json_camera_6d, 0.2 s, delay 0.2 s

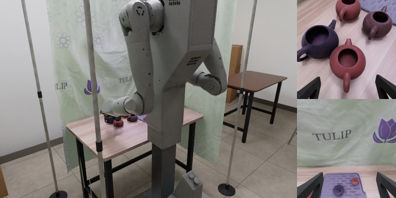R 24 -232 1797, -57 5 82, 79 -22 57, 74. L -247 141 1647, 17 34 92, 98 6 -20, 75. Base. Camera 793, 0 -94 -34
{"right": {"position": [0.024, -0.232, 1.797], "rotation": [-0.203, -0.975, -0.086, 0.794, -0.215, 0.568], "gripper": 0.074}, "left": {"position": [-0.247, 0.141, 1.647], "rotation": [0.125, -0.938, 0.324, 0.978, 0.062, -0.198], "gripper": 0.075}, "base": [0.000, 0.000, 0.000]}

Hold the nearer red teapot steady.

{"right": {"position": [0.024, -0.160, 1.799], "rotation": [-0.245, -0.969, -0.023, 0.746, -0.204, 0.634], "gripper": 0.042}, "left": {"position": [-0.247, 0.173, 1.661], "rotation": [0.155, -0.933, 0.324, 0.967, 0.076, -0.244], "gripper": 0.033}, "base": [0.000, 0.000, 0.000]}
